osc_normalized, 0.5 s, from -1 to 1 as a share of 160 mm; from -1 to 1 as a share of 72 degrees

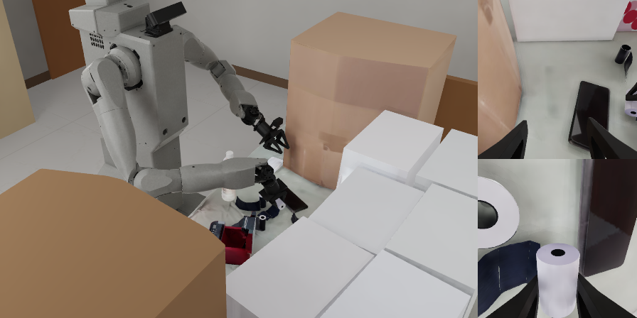R 597 88 48, 17 34 -92, 42 82 38, 31. L 508 266 183, 88 -9 -46, -10 -99 0, 51. Camera 1328 -1269 1315, -47 68 -56, 82 57 0

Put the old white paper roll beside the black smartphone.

[-0.002, -0.002, -0.140, 0.003, -0.003, 0.001, 0.40, 0.000, 0.000, 0.000, 0.000, 0.000, 0.000, -0.15]
